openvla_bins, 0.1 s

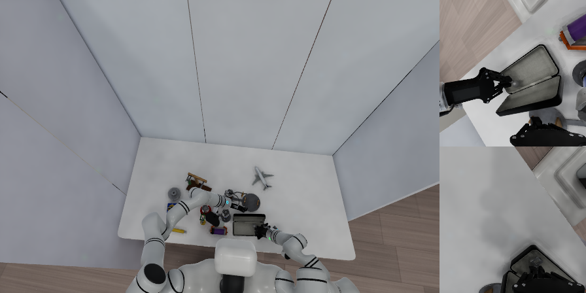R 192 419 1265, -31 13 94, -73 61 -32, 9. L 130 316 1258, 68 35 65, -63 -19 75, 0. Camera 1349, -1 -46 -89

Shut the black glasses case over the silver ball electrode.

126 128 129 129 125 125 0 128 128 128 128 128 128 0
